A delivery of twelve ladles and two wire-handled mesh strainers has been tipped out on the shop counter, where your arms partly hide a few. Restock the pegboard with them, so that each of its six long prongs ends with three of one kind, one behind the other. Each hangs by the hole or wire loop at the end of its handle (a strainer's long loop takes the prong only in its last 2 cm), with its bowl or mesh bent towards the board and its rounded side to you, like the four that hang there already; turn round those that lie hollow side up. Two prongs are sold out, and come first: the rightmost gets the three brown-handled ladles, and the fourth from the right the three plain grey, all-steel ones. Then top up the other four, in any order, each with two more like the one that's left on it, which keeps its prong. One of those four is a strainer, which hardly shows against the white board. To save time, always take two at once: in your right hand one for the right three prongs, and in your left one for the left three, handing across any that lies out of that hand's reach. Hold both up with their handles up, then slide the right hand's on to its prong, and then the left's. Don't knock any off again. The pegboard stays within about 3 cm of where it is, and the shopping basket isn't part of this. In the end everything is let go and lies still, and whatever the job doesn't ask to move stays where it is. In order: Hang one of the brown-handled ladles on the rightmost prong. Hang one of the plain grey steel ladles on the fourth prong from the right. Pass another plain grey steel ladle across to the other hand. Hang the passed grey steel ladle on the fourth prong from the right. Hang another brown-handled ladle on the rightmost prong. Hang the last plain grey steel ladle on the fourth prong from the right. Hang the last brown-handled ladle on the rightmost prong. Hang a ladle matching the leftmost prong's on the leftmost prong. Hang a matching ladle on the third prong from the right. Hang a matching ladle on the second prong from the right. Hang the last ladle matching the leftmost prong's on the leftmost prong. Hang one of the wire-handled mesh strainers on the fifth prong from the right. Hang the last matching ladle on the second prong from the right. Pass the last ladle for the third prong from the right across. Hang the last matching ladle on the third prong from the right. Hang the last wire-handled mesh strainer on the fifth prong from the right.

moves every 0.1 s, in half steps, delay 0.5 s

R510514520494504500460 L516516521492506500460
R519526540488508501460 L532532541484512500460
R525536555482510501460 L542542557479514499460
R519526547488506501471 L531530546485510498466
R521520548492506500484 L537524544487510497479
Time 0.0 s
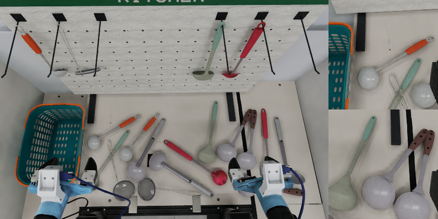C571 R572679268500567574600496504096 L430672268499561579600503499096

R525518555492508500494 L547522550487512499492
R532524564490510501500 L559528557485516498500
R523514548494508500500 L541516543491510498500
R527514547494508502500 L540518541493508498500
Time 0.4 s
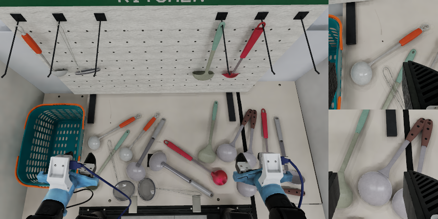C571 R575684273502574568600497500046 L434679273503569572600504493044

R531518552492508502500 L551520544491510498500
R537522560492510500500 L562528552489512499500
R525516547496506499500 L544518540494508500500
R527516547496506499500 L545520538494508500500
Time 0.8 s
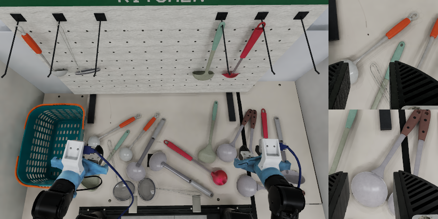C571 R578690280504580560600497496035 L441685280507577564599503485030

R534520549494508502500 L553522542492508500500
R542528557492510500500 L562530547490510501500
R530518544496506501500 L545520536494506500500
R530520544496506501500 L547522535494506500500
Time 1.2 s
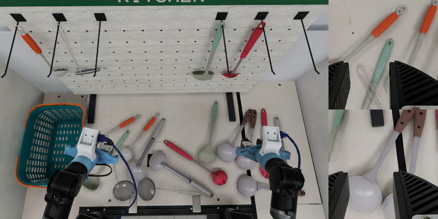C571 R583695287506585553600498492035 L448691287511582557598502479030

R536522548496506499500 L554526537494508500500
R540530556494508500500 L565534542492510500500
R530520542498506499500 L548522531496506499500
R532522541496506501500 L550524530496506499500
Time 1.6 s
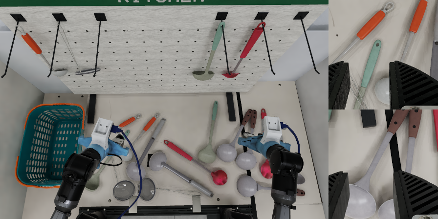C571 R587701293507588547599499488035 L456697292512586550597501474030

R537526546496508501500 L556528532494506500500
R543534553494508500500 L569536540492508500500
R531524539496506499500 L551526528496506499500
R533524539498506499500 L550526526496506499500
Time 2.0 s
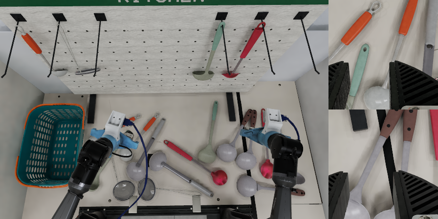C571 R591706300507591541599499485035 L463703298513589543595501470030

R538528542496508499500 L557530528496506499500
R546536548494510500500 L568538536494508500500
R537526536498508499500 L550528524496506499500
R536528534498508499500 L552530523496506499500
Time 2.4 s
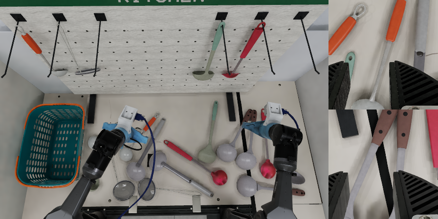C571 R596712306507593536598500482035 L471710302513592538594501466030

R540532539496508499500 L559534526496506499500
R545534544496508499500 L566538528494508500500
R537528531498506499500 L552530517493506498500
R531522525498506499500 L545524513495504497500
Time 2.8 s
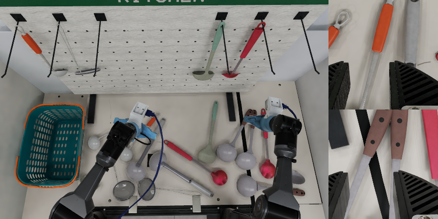C571 R600718311507595531598500478035 L478717307512594533593501462030

R529518523498506499500 L539520508496504499500
R527518524 L538518509496504499500
R525516516498506499500 L535518505496504499500
R522514513 L528514503
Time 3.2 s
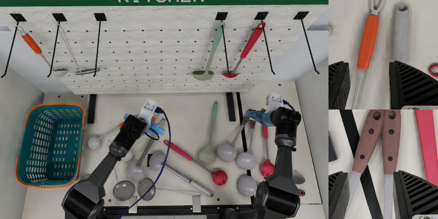C571 R605725317507596527597500475035 L486724311512595529591501459030

R520508511 L525508501
R519506509 L523506500497504497500
R519506509499504498500 L523504502
R519506509 L523504500
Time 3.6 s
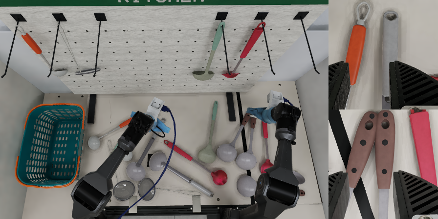C571 R608729320507597525596500473035 L491729314512596527590501457030

R517506510 L523506500498502499500
R514502507 L520502499
R514500505 L515498496
R511496503 L511494495
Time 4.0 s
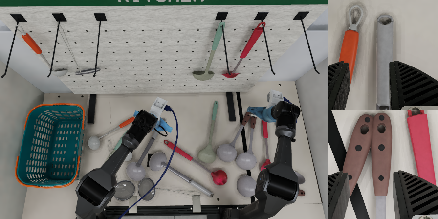C571 R610732322506597524596500472035 L494732315512596525590500456030

R511496503 L509494495
R511496503 L509494495
R511496503 L509494495
R509496504 L509494495
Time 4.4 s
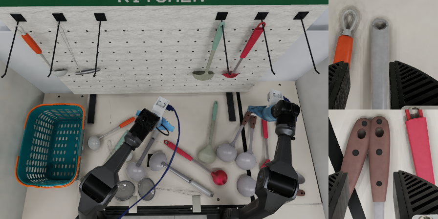C571 R611733323506597523596500471035 L495733316512596524590500456030

R507498502 L507496496
L504498499
hold
hold
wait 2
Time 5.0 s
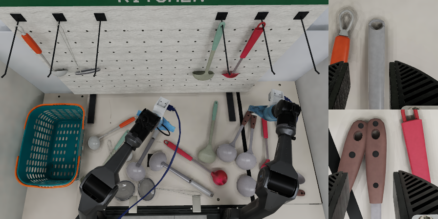C571 R612733323507597523596500471035 L496733315513596524589499455030

R495520481492500502500 L500514500497500503500
R489542459485502506500 L500528500495502503500
R488540462485502506500 L499524498
R485546452483502507500 L499528498495500503500
R483550445483500507500 L499532498495500503500
R486540454487500506500 L498526499
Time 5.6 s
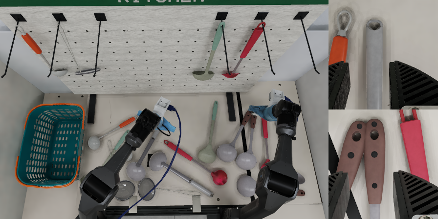C571 R612733323508597523596500471035 L497733315513596524589499455030

R490534472490500503500 L499530498495502503500
R494532487 L499536498493500504500
R497534495 L499540498493500506500
R498540499 L499540498495502505500
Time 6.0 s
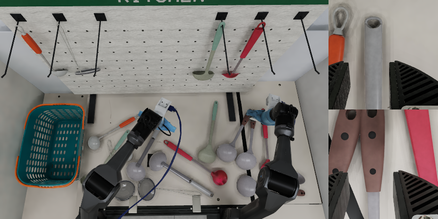C571 R610740317505599515595500470035 L497737315511597521589499455030

R499534502 L500530500
R497528505 L501522504
R498522507 L502522506
R499518511 L501526504
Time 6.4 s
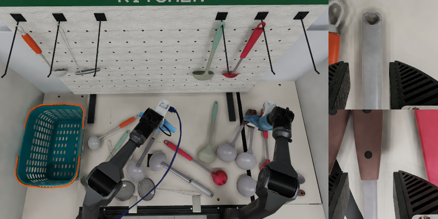C571 R609746312503599510595500469035 L497742314509598518589500455030

R503512520 L501528504
R505506528 L499528504
R503504528 L499524504
R501504520 L499518502
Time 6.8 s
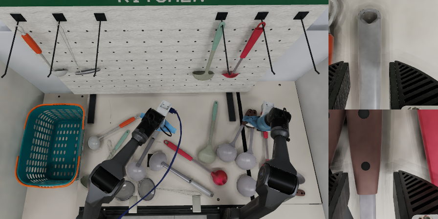C571 R610750313504599510595500469035 L497746314508598516589500455030

R497504513 L499516502
R495504503 L499512502
R494504502 L499512502
R495504503 L498512501
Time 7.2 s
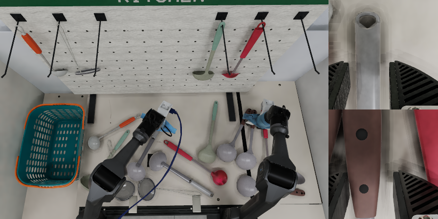C571 R612752317504599511595500469035 L497749315508598516589500455030

R494504508 L498512501
R494504508 L498514501
R494502502 L496512501
R493502496 L496512501
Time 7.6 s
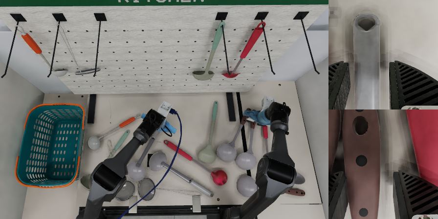C571 R613753321504599512595500469035 L498751315508598516589500455030

R490502494 L496508501
R490502492 L496508501
R490502492 L498506501
R490502492 L496506501
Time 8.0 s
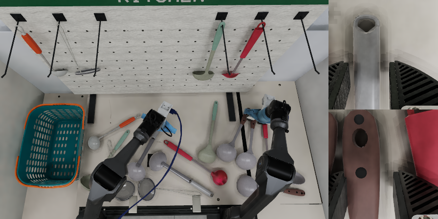C571 R614753323504599511595500469035 L498752315508598516589500455030

R492502494 L496506501
R493502496 L498504501
R495500497
hold
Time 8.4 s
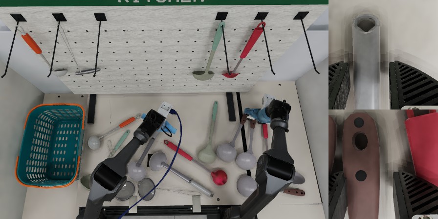C571 R614753323504599511595500469035 L498752315508598516589500455030

hold
hold
hold
R500500500501500502465 L500500500500498500470
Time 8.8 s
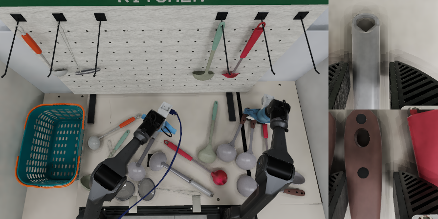C571 R613754323504599510595500469035 L498753315508598516589500455030

R500500500500500500465 L500500500500498500470
R500500500500500500480 L500500500500498500477
R500500500501500502483 L500500500500500500477
R500500500500500500483 L500500500500500500477
R500500500500500500483
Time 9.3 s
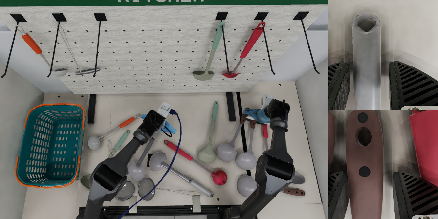C571 R613754323504599510595500469028 L497753315508598516589500454027

R500472500504500499490 L499472498501500498490
R500444500508500498490 L499442498505500495490
R500420500512500497490 L499420498509500494490
R499404502515500496490 L499402498510500491490
R501426504512500497490 L499424498509500494490
R501456504508500498490 L499450498505500497490
R501478502 L500472500
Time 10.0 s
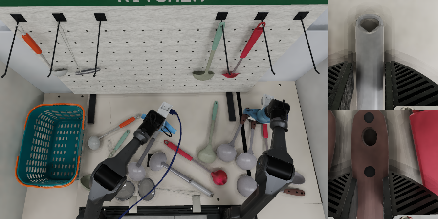C571 R613753323504599510595500469018 L497752315508598516589500454024

R501486502 L499480498
R501486502 L502480499
R501486502 L502480499
R501488502 L502482499
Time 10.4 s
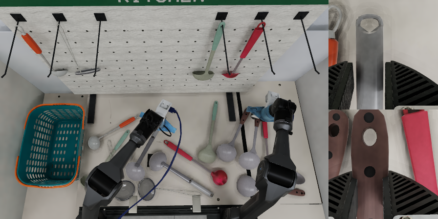C571 R613742323505599515595499469018 L497742315511597521589500455024

R501490502 L502486499
R502494501 L500492500
hold
hold
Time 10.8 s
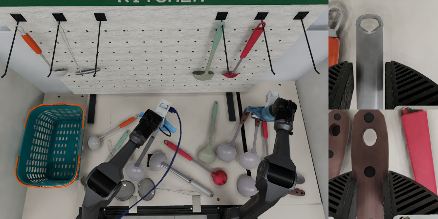C571 R613741323505599515595500469018 L497741315511597520589500455024

hold
hold
hold
hold
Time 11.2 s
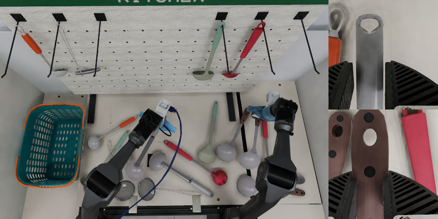C571 R613740323505599516595500469018 L497739315511597521589499455024

R502458499512496499490 L494456502512494499490
R501416498525494500490 L488412501524490498490
R502386493535490499490 L481382497532486497490
R502378491539490498490 L478372494538484496490
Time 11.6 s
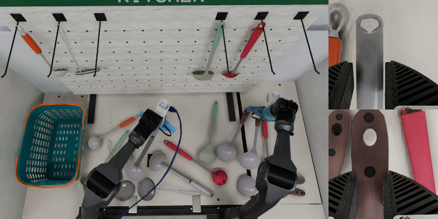C571 R613740323505599516595500469018 L497739315511597521589499455024

R501382489541488497490 L474376488538484496490
R499384488541488497490 L474380486540482495490
R498384486543488497490 L473382484542482495490
R496384486544490494490 L471382483542482493490
R494386485544490494490 L469384484544484492490
